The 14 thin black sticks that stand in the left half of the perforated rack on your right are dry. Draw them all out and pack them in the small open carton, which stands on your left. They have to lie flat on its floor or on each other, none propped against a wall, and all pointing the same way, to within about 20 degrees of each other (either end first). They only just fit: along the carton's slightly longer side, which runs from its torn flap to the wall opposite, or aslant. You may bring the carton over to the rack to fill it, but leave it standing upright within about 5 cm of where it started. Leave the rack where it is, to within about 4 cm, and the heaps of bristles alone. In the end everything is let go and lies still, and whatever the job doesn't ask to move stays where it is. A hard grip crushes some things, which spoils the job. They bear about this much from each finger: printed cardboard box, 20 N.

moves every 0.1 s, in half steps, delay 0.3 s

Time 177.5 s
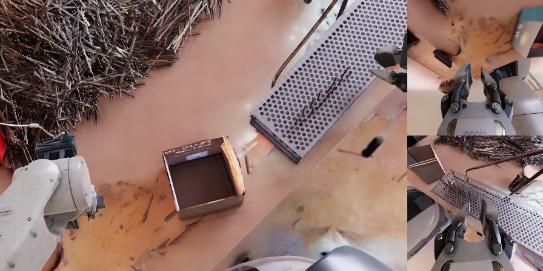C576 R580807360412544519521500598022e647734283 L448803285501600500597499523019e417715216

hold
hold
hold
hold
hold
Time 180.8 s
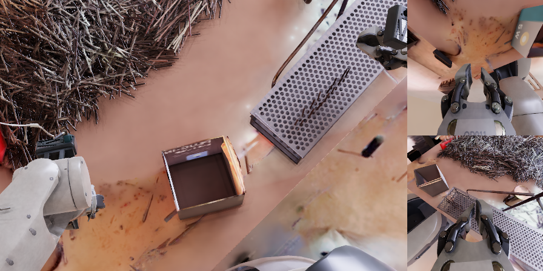C576 R568785362414547519522500598000e639700298 L447802285500600500597500523019e417713217

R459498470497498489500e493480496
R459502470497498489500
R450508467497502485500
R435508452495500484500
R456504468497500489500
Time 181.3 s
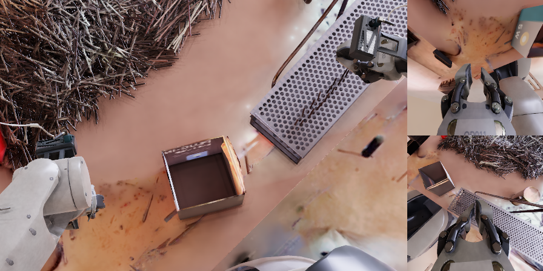C576 R558785354423561519523500597000e633686299 L447802285500600500597500523019e417713217

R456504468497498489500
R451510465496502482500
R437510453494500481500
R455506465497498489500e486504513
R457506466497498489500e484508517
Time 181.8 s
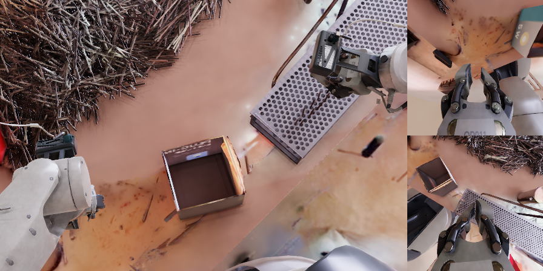C576 R545787346433572518525500597000e629683301 L447802285500600500597500523019e417713217

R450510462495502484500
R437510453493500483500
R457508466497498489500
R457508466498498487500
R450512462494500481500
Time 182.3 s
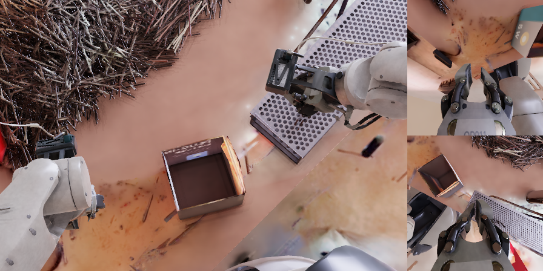C576 R533790337444581516527500596000e620682307 L447802285500600500597500523019e417713217

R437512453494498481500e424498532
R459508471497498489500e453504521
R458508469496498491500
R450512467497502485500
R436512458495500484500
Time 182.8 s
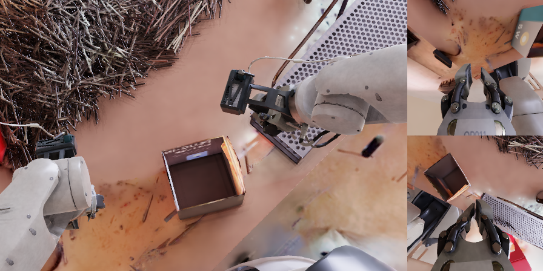C576 R521792328455588512527500596000e605681313 L447802285500600500597500523019e417713217

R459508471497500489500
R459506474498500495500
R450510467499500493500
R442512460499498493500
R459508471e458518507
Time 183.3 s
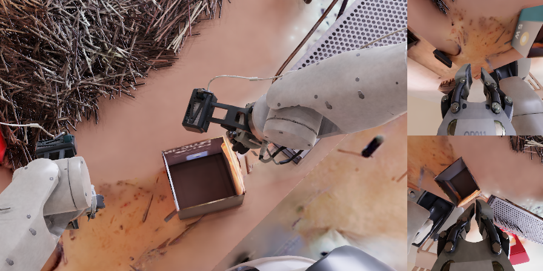C576 R510795321465593510529501596000e589681316 L447802285500600500597500523019e417713217

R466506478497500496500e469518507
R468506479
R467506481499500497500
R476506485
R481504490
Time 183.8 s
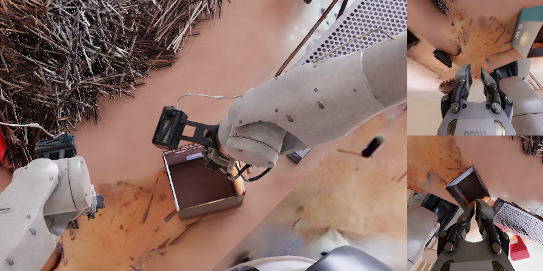C576 R500797313469595509529501596000e578684317 L447802285500600500597500523019e417713217

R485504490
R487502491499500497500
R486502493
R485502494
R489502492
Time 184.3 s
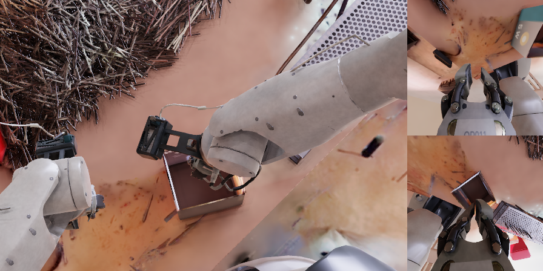C576 R495798310471595508529501596000e572686317 L447802285500600500597500523019e417713217

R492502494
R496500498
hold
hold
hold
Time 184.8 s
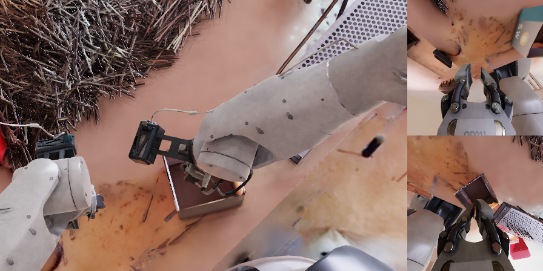C576 R493799308471596508528501596000e572686317 L447802285500600500597500523019e417713217

R525496517502500505521
R549492532505500512521
R565492539504500514516
R543494521501500507500
R544494523503500508500
R552492530504498514500
R567494535504500514500
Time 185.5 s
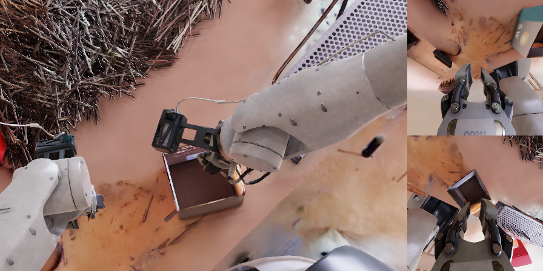C576 R502797315464593510529500596020e583685318 L447802285500600500597500523019e417713217

R543496521503500508500
R543500521500500509500e565510493
R552500530502498513500e583518487
R566504537503502515500
R542502520502502510500
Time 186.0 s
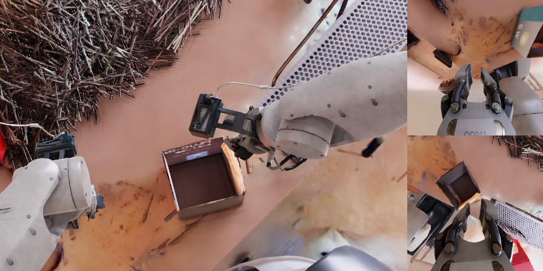C576 R513795322454588513526500597020e600685316 L447802285500600500597500523019e417713217

R543506521501500507500
R551506527502496513500
R566512537503502515500
R543508525503504508500
R543510525501502507500
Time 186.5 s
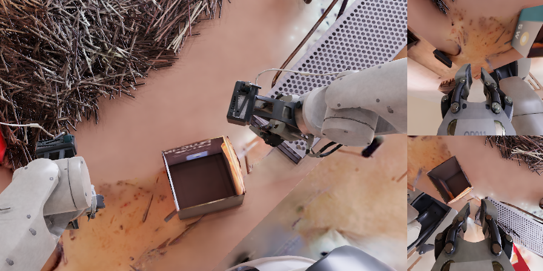C576 R526796329444582514524500597020e616689312 L447802285500600500597500523019e417713217

R551508531502498513500
R569514541503502515500e562530463
R542508527503502508500e541522474
R542508527503502508500
R551506531504498514500
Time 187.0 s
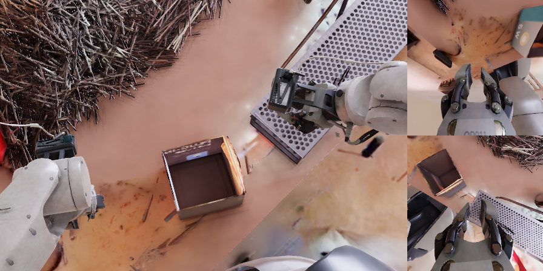C576 R539798336435574515523500597020e629693306 L447802285500600500597500523019e417713217

R570514539502502514500
R545510526501502507500
R545510526503502506500
R552508530504498514500
R570516539502500513500
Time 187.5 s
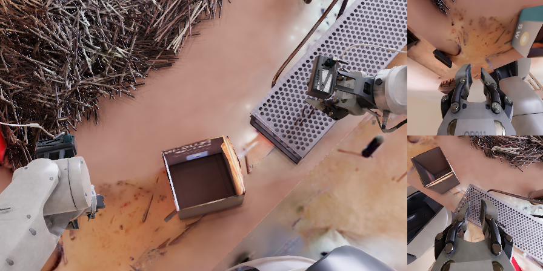C576 R550800343428568517524500597020e636697301 L447802285500600500597500523019e417713217

R545512526501502507500
R543510525503502508500
R552510530504498514500
R570518539502500513500
R545512526501502507500
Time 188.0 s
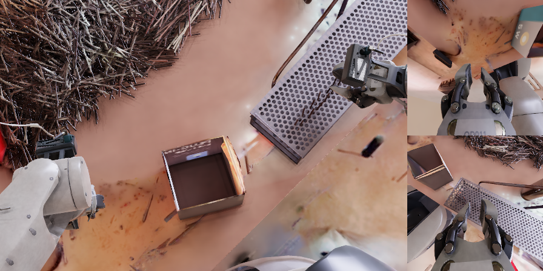C576 R561801350421558518522500598020e639701299 L447802285500600500597500523019e417713217

R540514528503502508500
R544518528502498513500
R552524534502502513500
R534512529503504511500
R513514523503504506500
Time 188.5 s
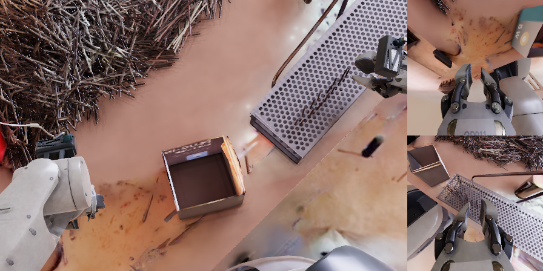C576 R574805356415550516519501598020e642713296 L447802285500600500597500523019e417713217

R497520514
R494520511
R495516509e492528498
R497516505e492518503
R497516501
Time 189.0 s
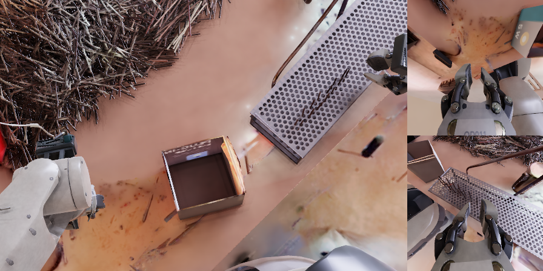C576 R578811360413546518521500598020e645731288 L447802285500600500597500523019e417713217

R497514501
R497514501
R499516502
R500512500
R500504500
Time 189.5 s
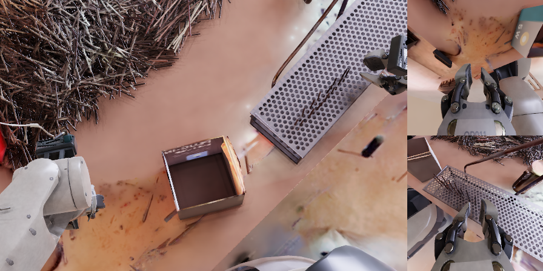C576 R577815361413546519521500598020e644737288 L447802285500600500597500523019e417713217

Re498494508
Re498494508
hold
hold
hold
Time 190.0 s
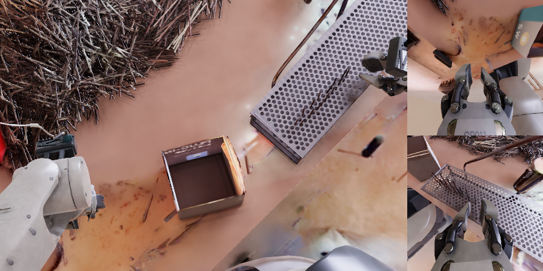C576 R577816361413546518521500598020e643738288 L447802285500600500597500523019e417713217

hold
hold
hold
hold
hold
hold
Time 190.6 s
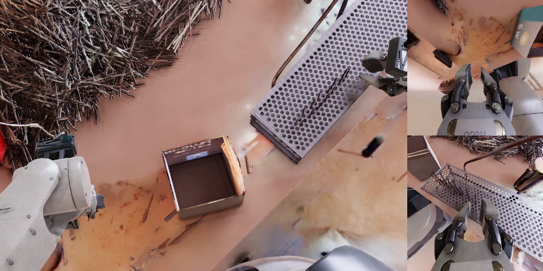C576 R577816361413546519521500598020e642739288 L447802285500600500597500523019e417713217

R482512504
R464524508
R458524507
R464518508
R479508505501500503479
R491502500499500502479
R498502499500500500490e499494506
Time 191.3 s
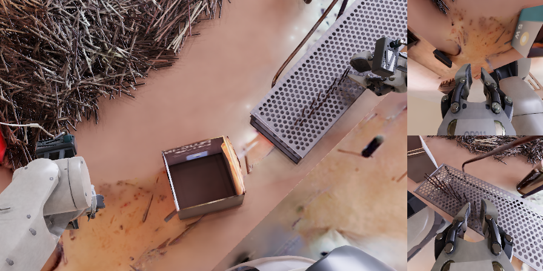C576 R570820363413546519521500598020e640744288 L447802285500600500597500523019e417713217

hold
hold
hold
R499480497
R501458498
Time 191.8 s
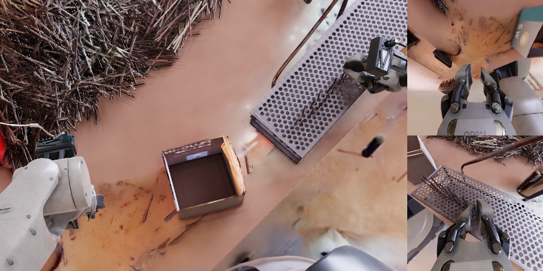C576 R569821363413545519521499598002e640744289 L447802285500600500597500523019e417713217

R500438500
R499434497
R500462496
R498492495
hold
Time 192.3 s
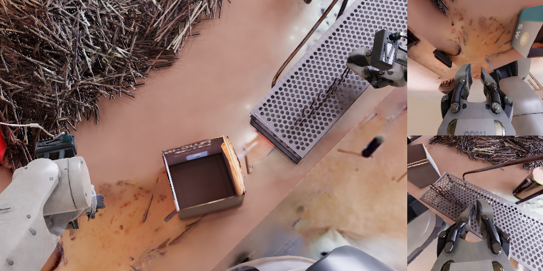C576 R570809363413545520522500598002e642737289 L447802285500600500597500523019e417713217

hold
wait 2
R500458500
R500416500
R499402497
R501412489
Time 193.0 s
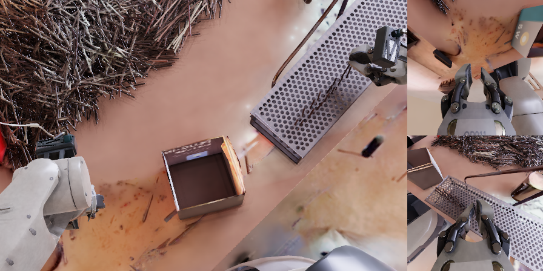C576 R569805363413545520522500598002e643726291 L447802285500600500597500523019e417713217

R478432473495498488498
R456446459494498481498
R441474449495498479498
R442502451495500479498
R439510452494498481498
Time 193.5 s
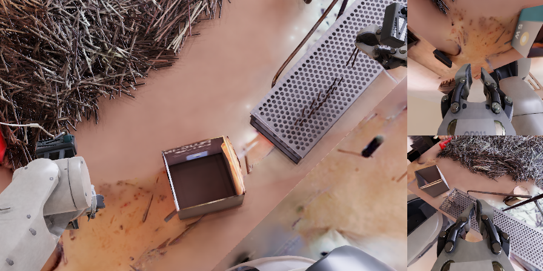C576 R565784360416550519522500598002e640699297 L447802285500600500597500523019e417713217

R437508456494498481498
R436510455496500482498
R437510453496500482498
R437510451494500481498
R438510454494500481498
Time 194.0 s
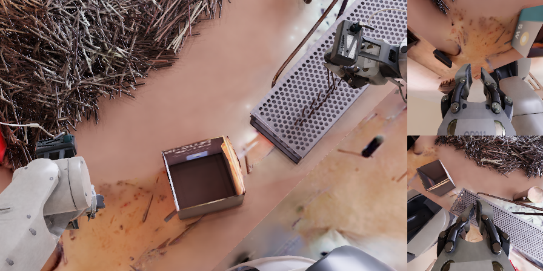C576 R551786350427566518524499597002e635688298 L447802285500600500597500523019e417713217

R437510453495498484498
R437510453495498484498
R437512453494498481498
R437512453494498481498
R438514454494498481498e429494540
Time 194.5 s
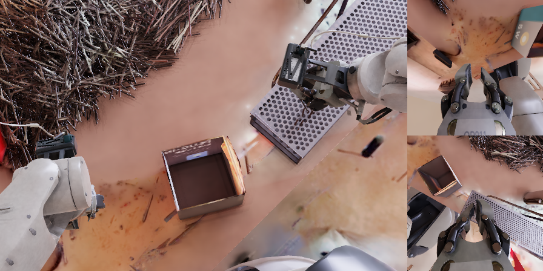C576 R536789340440579516526500597002e626686304 L447802285500600500597500523019e417713217

R439514452494498481498e421496538
R437512453494498481498
R437512456496500482498
R436512458497500485498
R438514459497498485498
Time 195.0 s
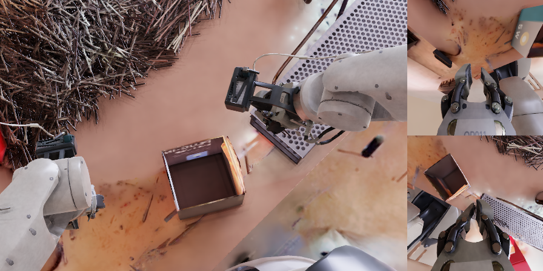C576 R521792328456589512527501596002e608684313 L447802285500600500597500523019e417713217

R439514461497498489498
R437512460497500492498e430518513
R444512461497500492498
R460506472
R469506481
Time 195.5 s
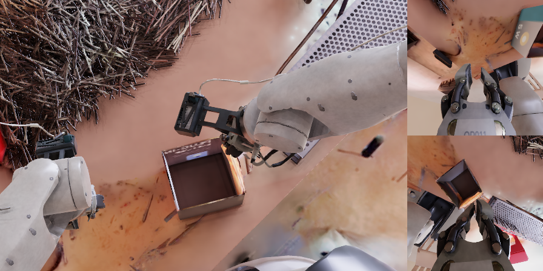C576 R507796318467594510528500596002e588684318 L447802285500600500597500523019e417713217

R471506482499502497498
R471506482
R475504487499500497498
R481504488
R482502491
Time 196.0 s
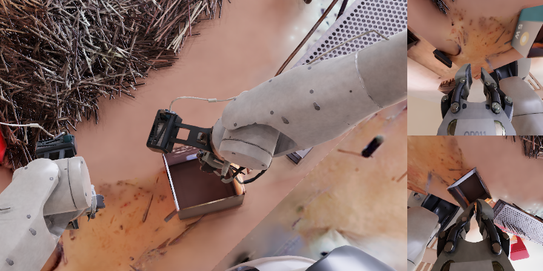C576 R498797312470595509528500596002e578687318 L447802285500600500597500523019e417713217

R486502493
R486502493
R486502493499500497498
R486502493
R490502497
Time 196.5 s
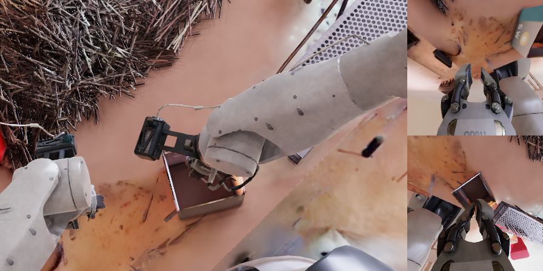C576 R495798310471595508528500596002e573688318 L447802285500600500597500523019e417713217

hold
hold
hold
hold
hold
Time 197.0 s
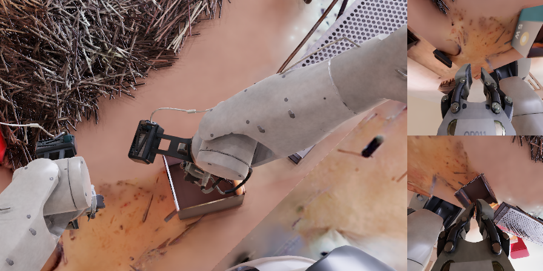C576 R493799309472596508528500596002e570690318 L447802285500600500597500523019e417713217

hold
R500530500
R498560499499502497498
R505568498
R503568499
R503572499e462534496
R504570497499502497498e457528491
R505570503
R503572504
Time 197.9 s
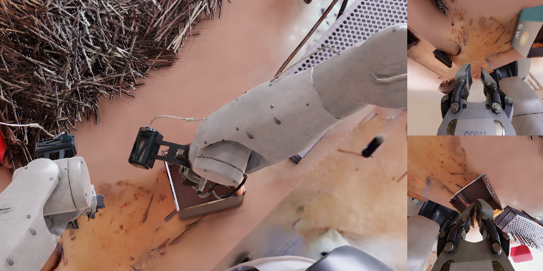C576 R492814308472596508529501596002e564698319 L447802285500600500597500523019e417713217

R503564499
R498558499500500500498e464526488
R495558502502500505498e461524484
R496556507505500507498
R502556505503500506498
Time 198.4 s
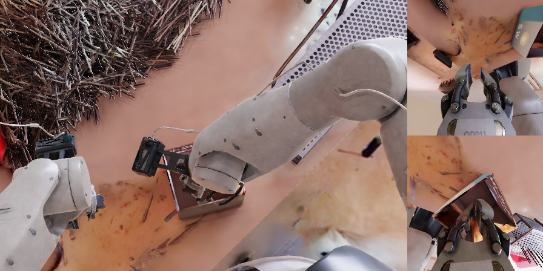C576 R491830308473596507530501595002e555707317 L447802285500600500597500523019e417713217

R506558501502500505498
R503556506505498507498
R508534506505496503514
R512512511506494497510
R507502508501500498507
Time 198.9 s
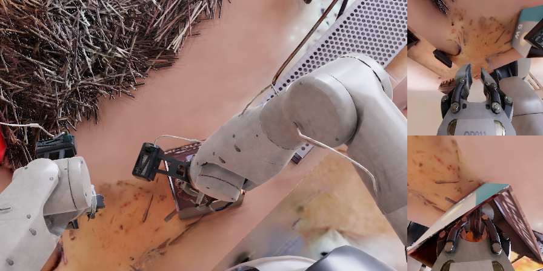C576 R488843308463592509532503595003e543710310 L447802285500600500597500523019e417713217

hold
hold
hold
R504456502
R505414498
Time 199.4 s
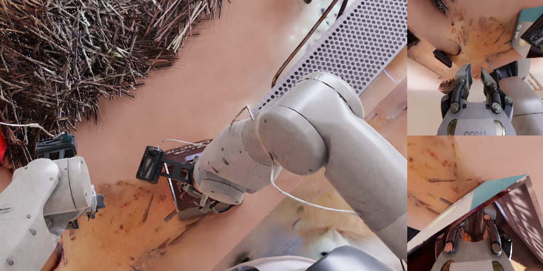C576 R489844309464593511529501596012e537706303 L447802285500600500597500523019e417713217

R505388498e539400512
R511384497503500504500e553400512
R510380494501500507506
R512382490501498507506
R506428497
R501474498
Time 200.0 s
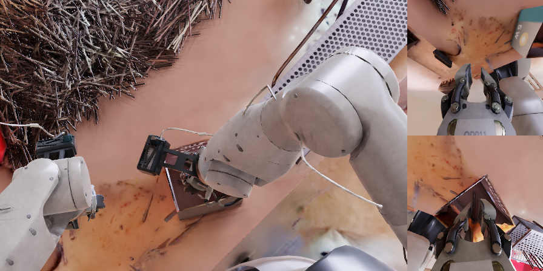C576 R492819309463592511530500595014e543690305 L447802285500600500597500523019e417713217

R502498496e508502506
Re508502506
R500502496
R501502494
R500500496
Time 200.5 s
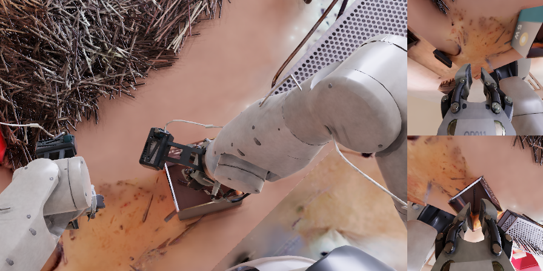C576 R493810309461591512530500595018e549679304 L447802285500600500597500523019e417713217

hold
hold
hold
hold
R526496516502500505500
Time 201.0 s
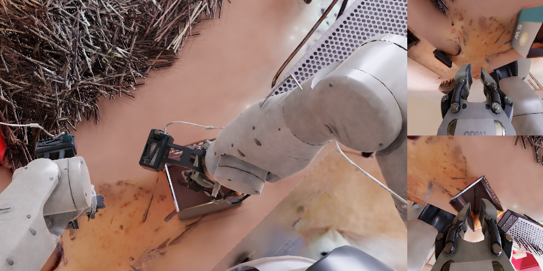C576 R493810309461591512530500596018e550679304 L447802285500600500597500523019e417713217

R549492530503498511500
R569492541505500512500
R549494528503502508500
R550494526503502508500e543496521
R555490533505498512500
R569494541503500511500
R547496527501502507500
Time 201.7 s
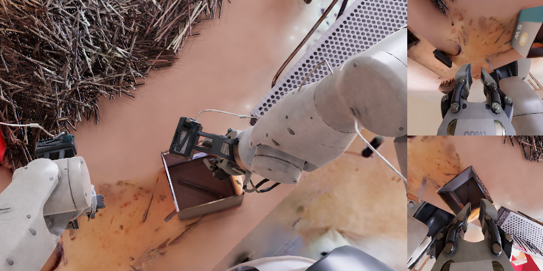C576 R504808315451586514527500596018e558678308 L447802285500600500597500523019e417713217

R549498528503502508500
R556494532502498513500
R571498542503500511500e568508522
R549498530503502506500e552508516
R548500530503504508500
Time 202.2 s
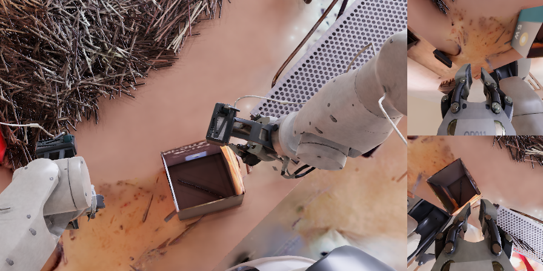C576 R517806323442580515526501597018e569678312 L447802285500600500597500523019e417713217

R555498533504500514500
R570502543505500512500
R551502531503502506500
R549502530503502508500e548514507
R558500532502498513500e561518509
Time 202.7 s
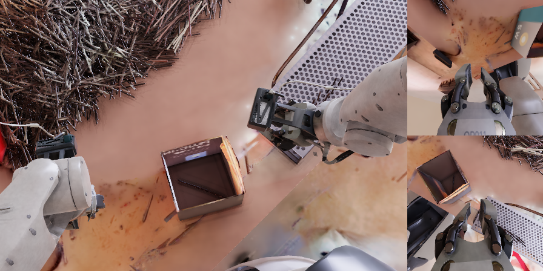C576 R530805330434573516524500597018e582680316 L447802285500600500597500523019e417713217

R569500545503502511500
R549500532503502506500
R548500530503500508500
R558500532502500513500
R573504543505502512500e561530500
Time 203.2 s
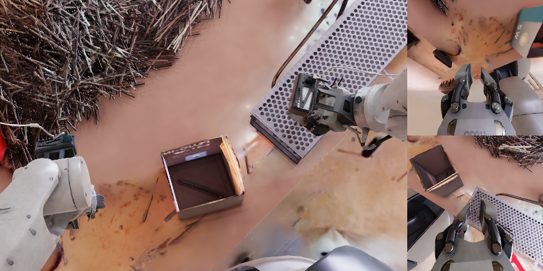C576 R543805338428567518524500597018e594685317 L447802285500600500597500523019e417713217

R550504529503500506500e547522497
R549500532503500508500
R556496536502500513500
R573504543505502512500
R549504528503500506500
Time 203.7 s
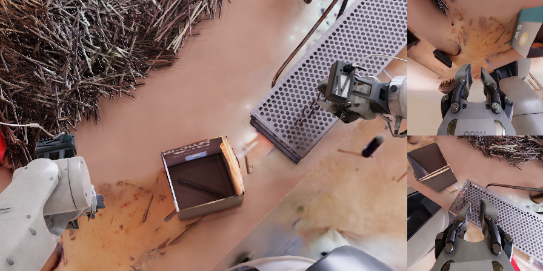C576 R554804344421558517522501598018e604690318 L447802285500600500597500523019e417713217

R549508528503500506500
R555508533503498511500e549544492
R560512536503500511500e553550489
R541506533504502509500
R518520518
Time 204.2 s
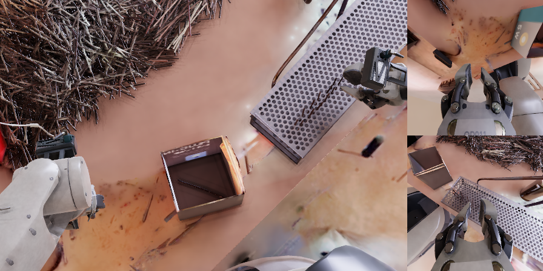C576 R569806351415550518521501598018e612698317 L447802285500600500597500523019e417713217

R503528508
R498528504
R500524504499498502500e520530492
R502520505e524526488
R503514508
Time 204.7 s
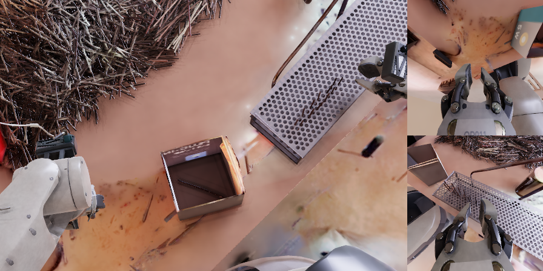C576 R573810356413546519521500598018e618707316 L447802285500600500597500523019e417713217

R499514506
R501516503
R498514504e510516494
R498510504e515512492
R500502504
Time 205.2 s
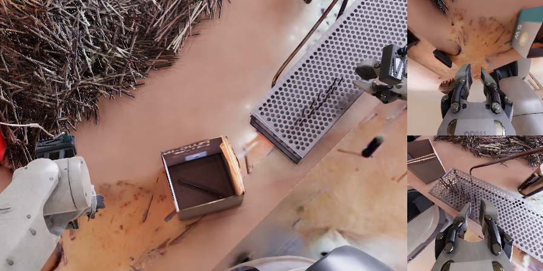C576 R573815356413546518520500598018e620712315 L447802285500600500597500523019e417713217

hold
hold
hold
R484512505
R464524508
